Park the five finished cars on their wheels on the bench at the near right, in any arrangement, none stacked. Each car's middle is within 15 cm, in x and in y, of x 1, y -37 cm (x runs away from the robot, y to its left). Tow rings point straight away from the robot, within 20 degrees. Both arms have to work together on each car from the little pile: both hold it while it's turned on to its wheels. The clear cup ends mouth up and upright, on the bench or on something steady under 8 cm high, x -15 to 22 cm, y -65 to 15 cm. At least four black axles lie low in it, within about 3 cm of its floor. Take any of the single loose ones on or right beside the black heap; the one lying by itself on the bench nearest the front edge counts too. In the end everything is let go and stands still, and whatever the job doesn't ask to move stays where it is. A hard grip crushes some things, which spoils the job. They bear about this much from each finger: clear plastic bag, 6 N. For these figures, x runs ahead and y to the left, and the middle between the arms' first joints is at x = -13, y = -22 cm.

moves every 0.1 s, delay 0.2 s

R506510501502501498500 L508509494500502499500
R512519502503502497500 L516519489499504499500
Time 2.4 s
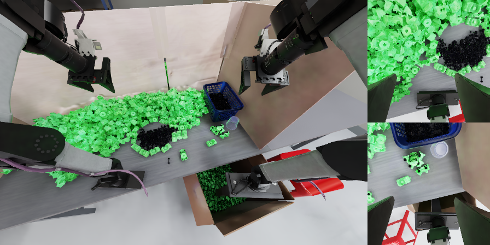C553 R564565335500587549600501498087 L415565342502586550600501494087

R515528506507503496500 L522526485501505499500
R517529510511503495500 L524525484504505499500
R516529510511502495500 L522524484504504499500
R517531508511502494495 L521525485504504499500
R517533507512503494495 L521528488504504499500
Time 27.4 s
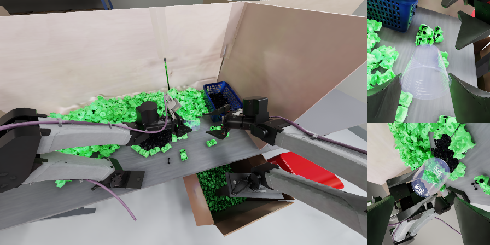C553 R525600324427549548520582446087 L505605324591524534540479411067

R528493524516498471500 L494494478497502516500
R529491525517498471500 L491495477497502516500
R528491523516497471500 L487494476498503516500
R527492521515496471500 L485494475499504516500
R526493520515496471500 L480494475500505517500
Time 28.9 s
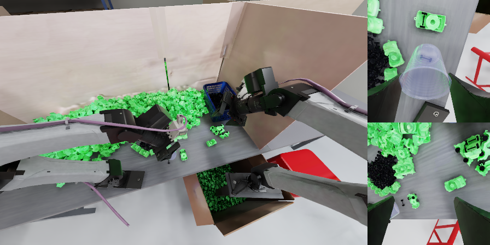C553 R541597327464578551587548487087 L478617294541590513543493410067

R517492512506502486500 L475494484500506511500
R515492512506503488500 L475497486500505511500
R513492512505504490500 L474499485499505511500
R512493511504504492500 L472502485499505511500
R511492511504505493500 L481501489499504506500
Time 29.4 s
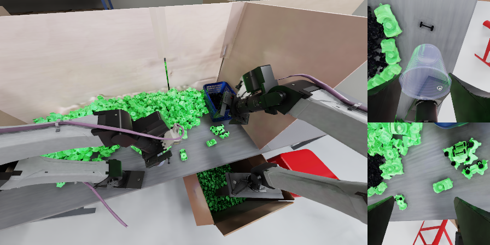C553 R544598327470580552592539492087 L467618287524597509539499408067

R510492511504505494500 L487509492499503504500
R510491511504505495500 L489516492499502504500
R509491511504505495500 L490519492498502504500
R509491511504505496500 L492517493498502503500
R509491511504506496500 L493513493498502502500
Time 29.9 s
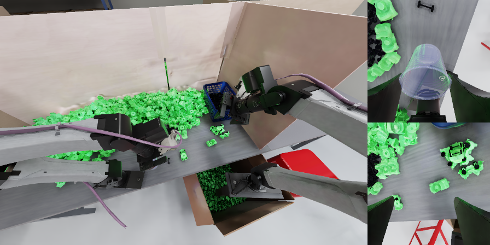C553 R544598327472581552593537493087 L461621285517598508536502407067

R509491511504506496500 L493512494498502502500
R509491511504506496500 L495511494
R509491511504506496500 L496512495
R509491511504506496500 L496512494
R509491511504506496500 L495511494498501502500
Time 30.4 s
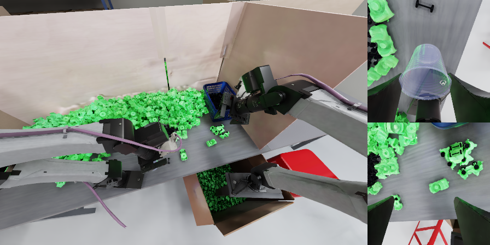C553 R544598327472581552593536494087 L461625284516598508536502407067

R508493509503505497500 L495508494498501502500
R506496507501504498500 L495506495498501502500
R504499504500503498500 L496505495
R503499503500503499500 L496504495
R503499502 L496503494
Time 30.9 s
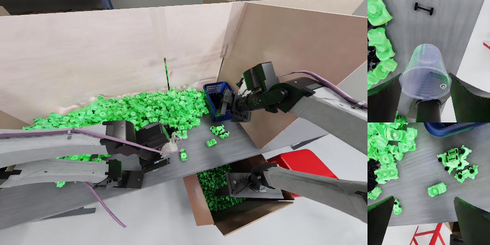C553 R546596329475580555594534492087 L461626284517598508535502406067

R502499502 L496503495
R502499502 L496503495
R502499501 L496503495
R502499502 L496503495
R502499502 L496503495
R502499502 L496503495
R502499501 L496503496
R502499502 L497501497
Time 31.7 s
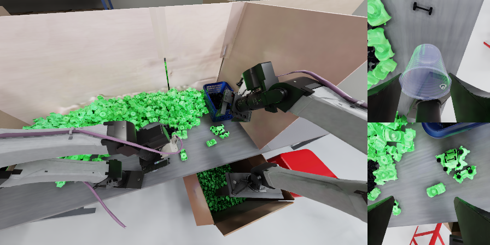C553 R546596330476580555594533492087 L461627284516598508535502406067

R501499501 L498501497
R501499501 L498501497
R501499501 L498501497
R501499501 L498501497
R501499501 L498501497
L498501498
L498500498
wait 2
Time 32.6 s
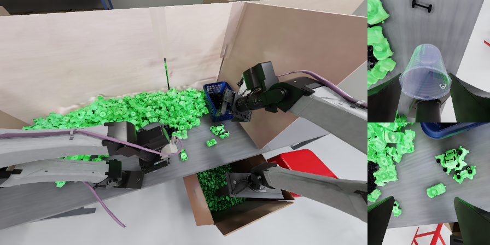C553 R546596330477580556594533490087 L461628284515599507535502406067

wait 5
L502502500500500500500
L503505501499500502500
L504509502499499504500
L505512502500499505500
L506511503500500504500
L505510503501500504500
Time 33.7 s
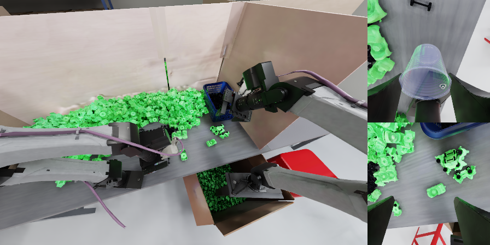C553 R546596330477580556594534490087 L460629283512599506535502406067

L503507503501500503500
L502504503
L502503504
L502503504
L502503504501500501520
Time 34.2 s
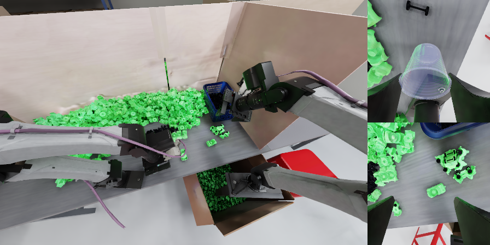C553 R546596330477580556594534490087 L461632283508600505534502406067

L502503504501499501520
L502502504501499501512
L502502504
L502502504
L503501504
